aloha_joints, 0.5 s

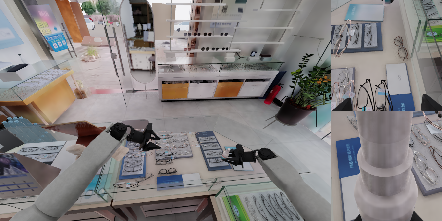R joints -4 -42 10 77 -20 8 75, 528 -311 24, 18 90 -40, 98 -20 1, 29. L joints 19 42 -27 -102 19 21 68, 523 95 183, 2 -88 -47, -100 -2 0, 55. Torso joints -170. Base. Camera 153 60 713, 77 -1 -64, 0 -100 1
[0.331, 0.731, -0.470, -1.786, 0.333, 0.367, 1.179, 0.61, -0.075, -0.733, 0.183, 1.352, -0.342, 0.132, 1.314, 0.33, -0.170, 0.000, 0.000, 0.000]

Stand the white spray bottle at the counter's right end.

[0.331, 0.731, -0.470, -1.786, 0.333, 0.367, 1.179, 0.62, -0.068, -0.732, 0.190, 1.346, -0.332, 0.132, 1.310, 0.62, -0.170, 0.000, 0.000, 0.000]
